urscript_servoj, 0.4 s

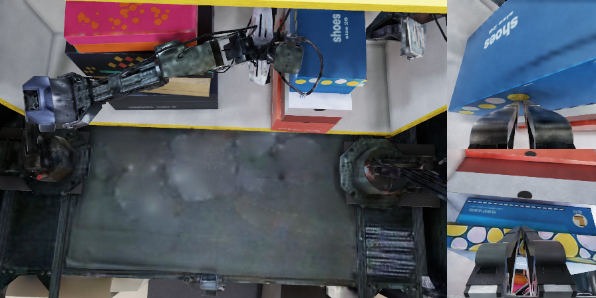R joints -88 -23 9 36 94 -83, 251 -326 341, 10 57 -81, -99 1 -12, 0. L joints 17 29 -40 20 43 27, 240 -163 330, 46 -74 -50, -74 -1 -67, 0. Camera -147 -29 989, 20 1 -98, 4 -100 0
servoj([-1.5280, -0.3990, 0.1490, 0.6199, 1.6332, -1.4449]) # right
rq_move(255) # right
servoj([0.2974, 0.5125, -0.7057, 0.3481, 0.7528, 0.4782]) # left
rq_move(255) # left

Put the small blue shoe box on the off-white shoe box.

servoj([-1.5317, -0.3605, 0.1466, 0.6564, 1.6381, -1.4689]) # right
servoj([0.2985, 0.4831, -0.6674, 0.3625, 0.7208, 0.4664]) # left
